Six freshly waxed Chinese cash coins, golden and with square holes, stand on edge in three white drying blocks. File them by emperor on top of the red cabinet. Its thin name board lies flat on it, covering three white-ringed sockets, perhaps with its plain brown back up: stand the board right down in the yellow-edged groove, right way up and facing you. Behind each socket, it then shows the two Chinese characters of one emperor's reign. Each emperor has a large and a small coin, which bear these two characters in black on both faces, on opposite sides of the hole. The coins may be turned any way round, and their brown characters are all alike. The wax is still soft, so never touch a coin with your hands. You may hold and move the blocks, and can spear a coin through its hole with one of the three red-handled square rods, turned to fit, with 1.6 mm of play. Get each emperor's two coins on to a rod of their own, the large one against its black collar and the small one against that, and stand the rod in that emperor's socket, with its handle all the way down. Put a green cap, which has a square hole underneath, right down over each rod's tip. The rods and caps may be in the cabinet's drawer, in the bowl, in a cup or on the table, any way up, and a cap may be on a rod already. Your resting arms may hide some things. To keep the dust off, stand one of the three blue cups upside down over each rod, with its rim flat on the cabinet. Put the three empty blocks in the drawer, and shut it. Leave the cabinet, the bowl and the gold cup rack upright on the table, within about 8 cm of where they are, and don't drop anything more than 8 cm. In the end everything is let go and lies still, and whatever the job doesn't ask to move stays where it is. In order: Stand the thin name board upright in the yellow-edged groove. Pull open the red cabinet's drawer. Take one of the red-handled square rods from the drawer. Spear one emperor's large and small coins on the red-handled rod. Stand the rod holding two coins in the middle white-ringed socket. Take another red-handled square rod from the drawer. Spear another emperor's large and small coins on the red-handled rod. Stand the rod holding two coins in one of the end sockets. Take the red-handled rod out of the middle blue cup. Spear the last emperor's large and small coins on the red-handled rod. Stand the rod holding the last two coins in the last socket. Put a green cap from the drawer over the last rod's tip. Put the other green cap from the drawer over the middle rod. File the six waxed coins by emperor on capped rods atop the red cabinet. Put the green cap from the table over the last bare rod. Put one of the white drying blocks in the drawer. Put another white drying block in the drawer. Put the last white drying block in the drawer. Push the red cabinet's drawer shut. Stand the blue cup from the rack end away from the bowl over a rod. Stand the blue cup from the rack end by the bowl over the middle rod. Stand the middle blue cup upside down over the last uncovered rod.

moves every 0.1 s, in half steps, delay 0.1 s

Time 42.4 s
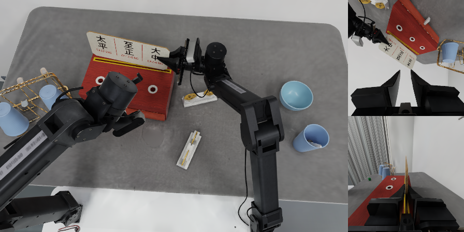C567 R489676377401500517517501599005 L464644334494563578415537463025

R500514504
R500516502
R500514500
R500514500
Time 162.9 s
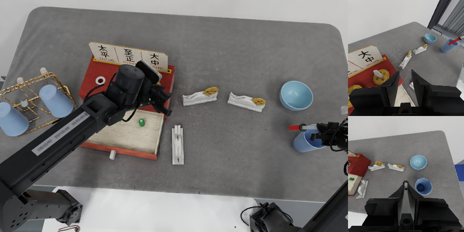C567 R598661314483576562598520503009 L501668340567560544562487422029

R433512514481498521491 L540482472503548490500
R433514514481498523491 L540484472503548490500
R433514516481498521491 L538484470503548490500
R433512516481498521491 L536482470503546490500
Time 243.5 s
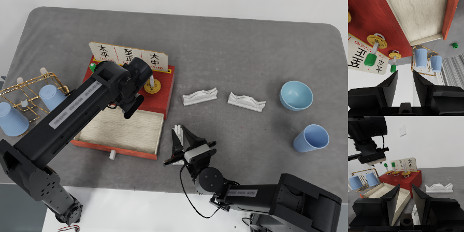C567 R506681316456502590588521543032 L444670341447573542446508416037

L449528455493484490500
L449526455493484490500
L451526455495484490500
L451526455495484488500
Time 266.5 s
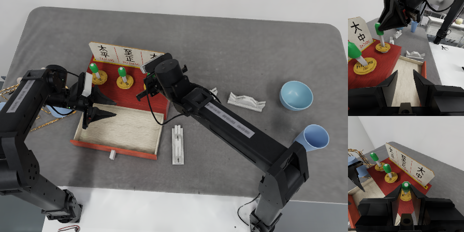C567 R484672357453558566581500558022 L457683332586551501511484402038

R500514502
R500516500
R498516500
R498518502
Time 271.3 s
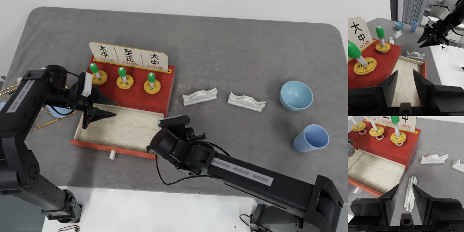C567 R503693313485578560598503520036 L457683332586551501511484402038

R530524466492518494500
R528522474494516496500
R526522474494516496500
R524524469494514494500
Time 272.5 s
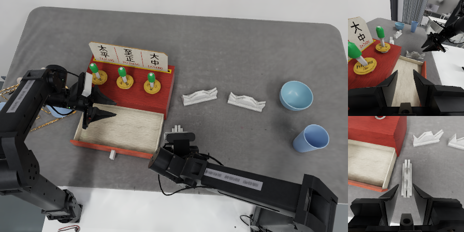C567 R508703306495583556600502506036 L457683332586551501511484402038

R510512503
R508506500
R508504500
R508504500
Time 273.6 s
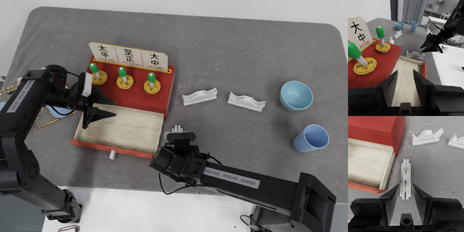C567 R509704307496583556600501505036 L457683332586551501511484402038

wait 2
R499514512500504500500
R499526522
R497526524
R493512516
R491512511
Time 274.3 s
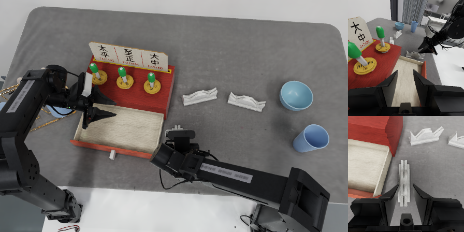C567 R509709311499583556600499503036 L457683332586551501511484402038

R493514510
R493516510
R492514507
R492514507500500504500
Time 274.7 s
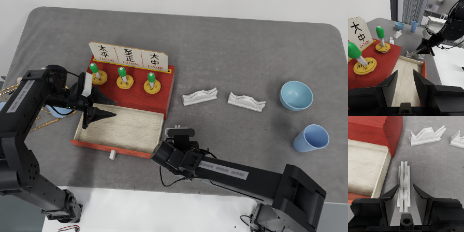C567 R509711312499583556600499503036 L457683332586551501511484402038

R494508504
R494508506
R494510508
R494508504498500502470
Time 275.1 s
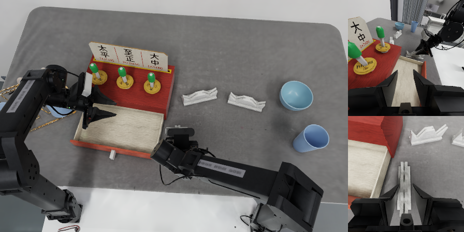C567 R509713314499582557600500503036 L457683332586551501511484402038

R492504500498500502470
R494502498498500502482
R496500498500498502487
R496500498500498502487
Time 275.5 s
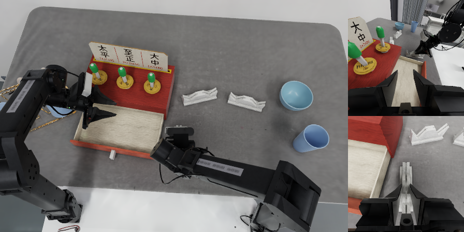C567 R509713314499582557600499503020 L457683332586551501511484402038

R496502498498498502487
R494502498
R496502498
R496500498
R496502498
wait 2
R494470500 L481502491502492500500
R492440502 L461502484504484500500
R496430504 L457500483506482500500
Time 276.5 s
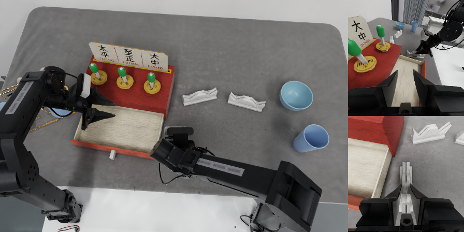C567 R507708313496584554600502504020 L453684330585552507518484403038

R487432511506496496490 L459498483506482500500
R475436513506490494490 L455498479506482498500
R471442514506488496490 L459498481506484498500
R459460516504484496490 L453498477508482498500
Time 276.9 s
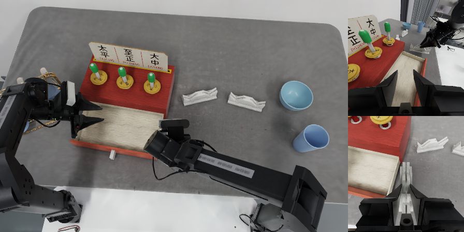C567 R501698315492583555599503510020 L445684327584551518528487405038

R449476519504482496490 L444498473508476498500
R437480520504478496490 L438498470508474498500
R435478522506478498490 L440498470508474498500
R433480522506478498490 L465498480506486498500
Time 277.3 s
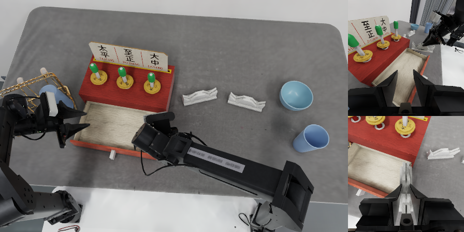C567 R488695318485584552597502525020 L432684322579549536545492411038

R433482522506478498490 L491498491
R433486522506478498490 L502498496
R432488524506478498490
R430492524506478500490
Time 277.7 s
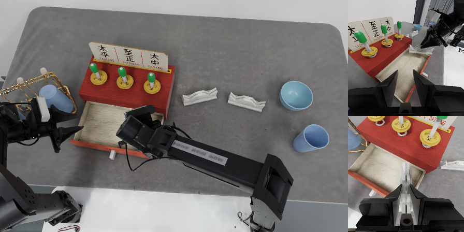C567 R477694320478584550593502538020 L432683321579549537546493411038

R431494522504478500490
R431496522504478500490
R433498522506480498490
R441508520506482498490
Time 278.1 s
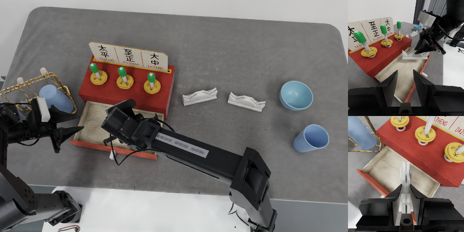C567 R462696324470584546585502552020 L432683321579549536545492411038

R447516519504482498490
R463530514504488500490
R481538511504496500490
R491528511
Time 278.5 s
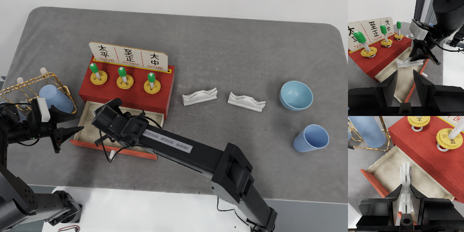C567 R456703325467584543581502559020 L432683321579549536545492411038

R495524512
R497520512506502502490
R497520512506502502490
R497516510
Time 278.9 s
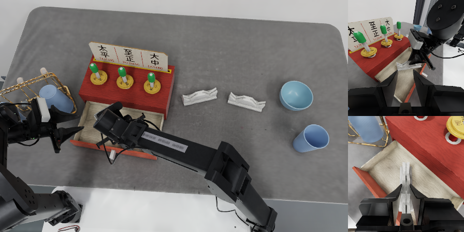C567 R456707325467584543581502559020 L432683321579549536545492411038

R497510510
R497506510
R497508510
R497510510
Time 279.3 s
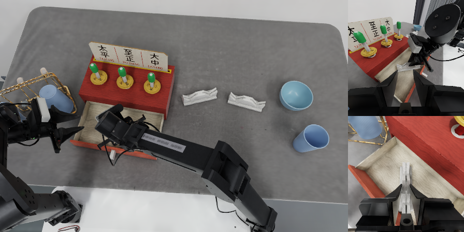C567 R455710325467584543581502559020 L432683321579549536545492411038

R499510510
R500508508
R502506508
R504506506
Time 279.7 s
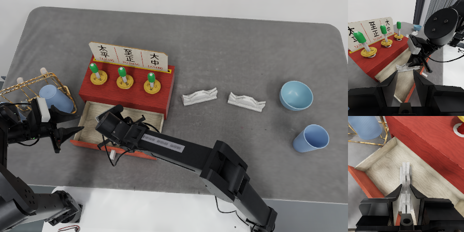C567 R455711325465583544581502559020 L432683321579549536545492411038

R504506506
R504506506
R504506506
R504506504
R506504504
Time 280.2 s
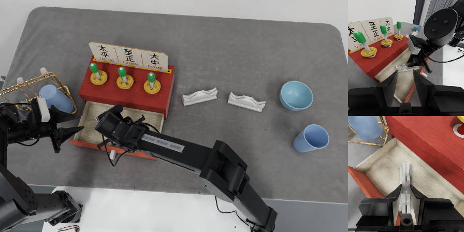C567 R455711326466583545581502559020 L432683321579549536545492411038

R504504504
R504504504
R504504502
R504504500
R504504500
R504504500
R504504500
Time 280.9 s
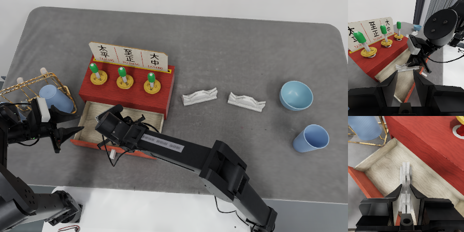C567 R455711326466582545581501559020 L432683321579549536545492411038

R504502500
R502502498
R502504498498500498514
R504502500498500498511
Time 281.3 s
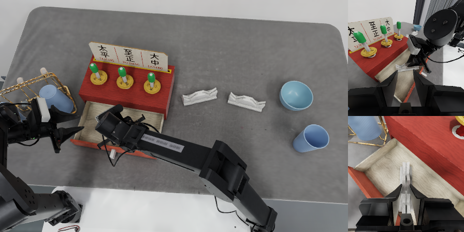C567 R456712326468583545581500558026 L432683321579549536545492411038

R502500500500500500508
R490486497
R488484497
R488484499
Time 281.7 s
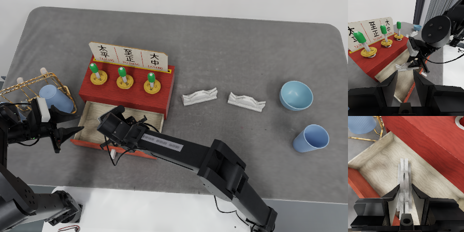C567 R456713326468583545581500558030 L432683321579549536545492411038

R492490500
R494494500
R498458498
R502424496
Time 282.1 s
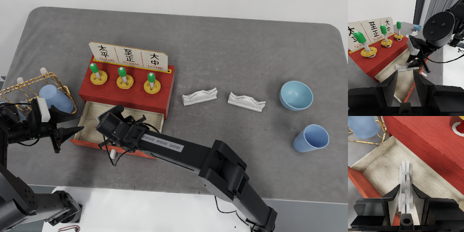C567 R455710326467583545581500558030 L432683321579549536545492411038

R521424485498496498511
R542448474496494496511
R558480467494490492506
R562488468494488492500
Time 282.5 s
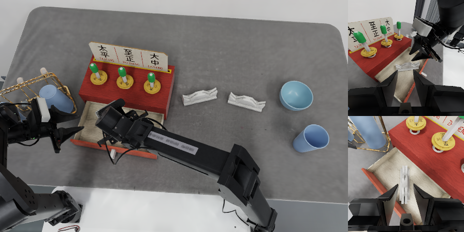C567 R461697323466583544580501560040 L432683321579549536545492411038

R565490482496488494500
R567492492496488496500
R568498504498488496500
R568500510498488496500
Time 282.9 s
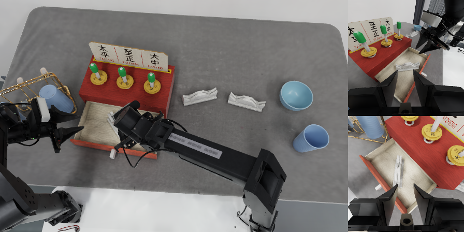C567 R474695321466585540576500565040 L432683321579549536545492411038

R567500514498486496500
R567500516498486496500
R567500516498486496500
R567502514496486496500
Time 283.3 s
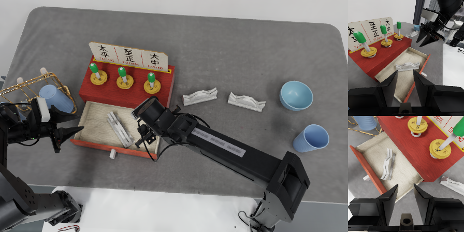C567 R490694325465586537571498570040 L432683321579549536545492411038

R567502512496484496500
R570502510496484496500
R570502510496484496500
R570502510496484496500
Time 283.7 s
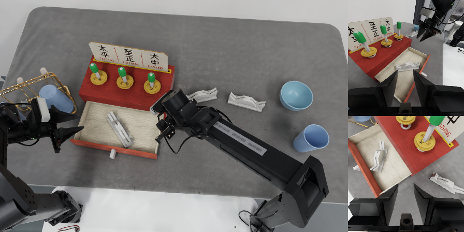C567 R502694328465587534566498575040 L432683321579549536545492411038

R570504508496484496500
R570504508494484496500
R568504508494484496500
R568504508494484496500
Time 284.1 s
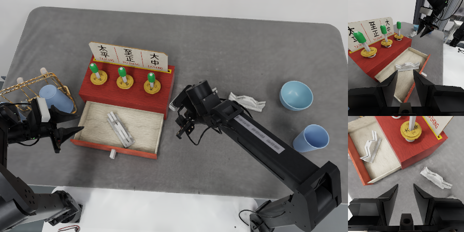C567 R516694332465589530561497579040 L432683321579549536545492411038

R568504510496484496500
R567504512496484498500
R563502514496484498500
R561502516494484498500
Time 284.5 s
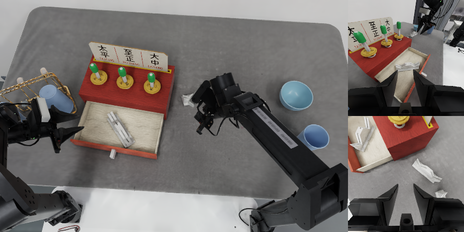C567 R529694336466590527555497583040 L432683321579549536545492411038

R561506516494484498500
R563508516494484498500
R561506516494482500500
R561504518494482500500
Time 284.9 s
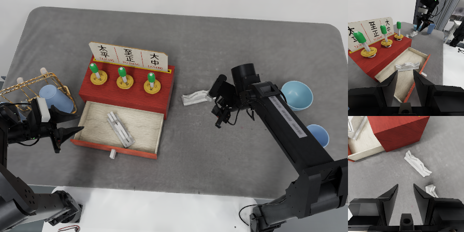C567 R544695342466592522548497587040 L432683321579549536545492411038

R561506516494484500500
R559506516494484500500
R559506516494484500500
R559506516494484500500
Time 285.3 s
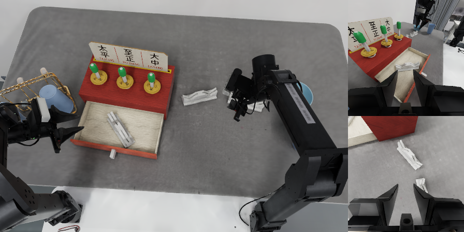C567 R558695347468593518542497591040 L432683321579549536545492411038

R559506516494486500500
R557506514494486502500
R557506514494484502500
R555506513494486502500
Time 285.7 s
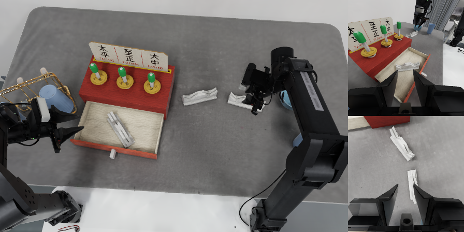C567 R569696352469594515536497593040 L432683321579549536545492411038

R532506504494490504500
R524506501494490504500
R524506503494490504500
R526506504494492504500
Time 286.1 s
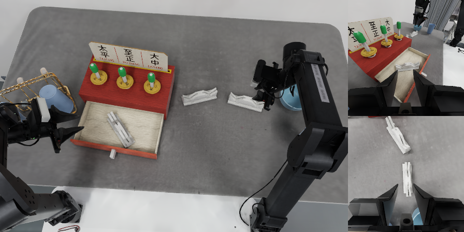C567 R578697355470594513530497595040 L432683321579549536545492411038

R516506499494494504500
R502514496496496506500
R492520494496498506500
R490522495496498506500
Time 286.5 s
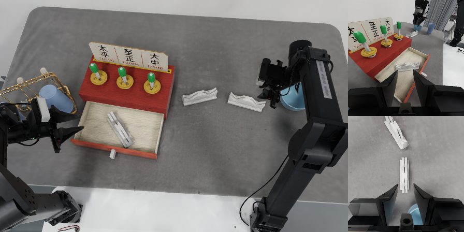C567 R580698356470595511529498596040 L432683321579549536545492411038

R490520497496498506500
R488520497496498506500
R488520495496498506500
R488520495496498506500
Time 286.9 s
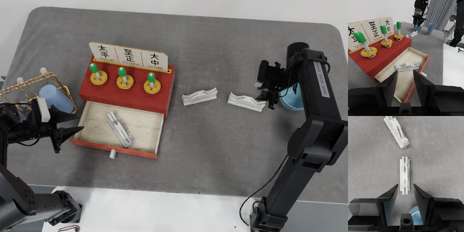C567 R580701357470595511528498596040 L432683321579549536545492411038

R490514495496500504500
R490508493
R492506494
R494506492496500504500
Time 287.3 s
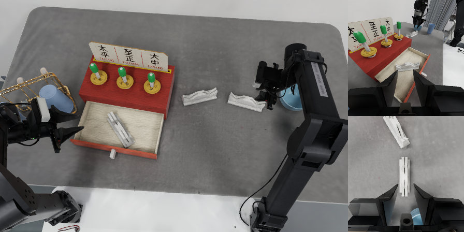C567 R579702357470595511528498596040 L432683321579549536545492411038

R494506492496500504500
R494504492496500504500
R494502494
R494502496
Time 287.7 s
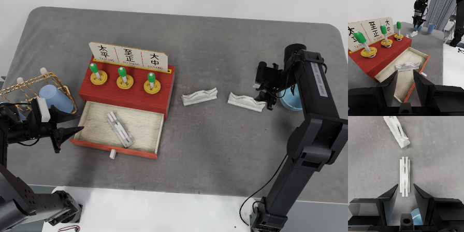C567 R579702357469595511528498596040 L432683321579549536545492411038

R496502498
hold
hold
hold
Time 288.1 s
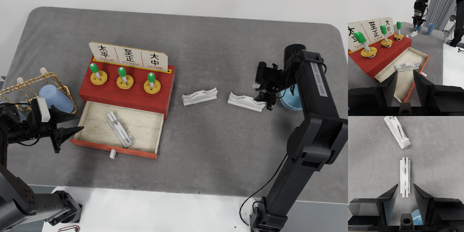C567 R579703356468594510528499596040 L432683321579549536545492411038

hold
R490516499
R482530501
R480530505
R489514509
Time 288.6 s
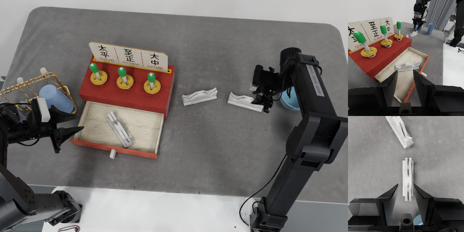C567 R576708355468594508527501596040 L432683321579549536545492411038

R496512508
R496516508
R494518508
R494514508
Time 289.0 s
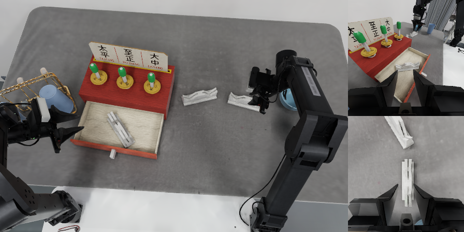C567 R575710356468594508528501596040 L432683321579549536545492411038

R496512506
R498508506
R496510506
R496512506
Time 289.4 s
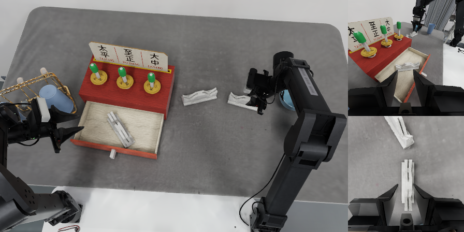C567 R574712356468594509528501596040 L432683321579549536545492411038

R498508504502500500466
R500502504502500500466
R500500504502500500480
R500500502502500500487
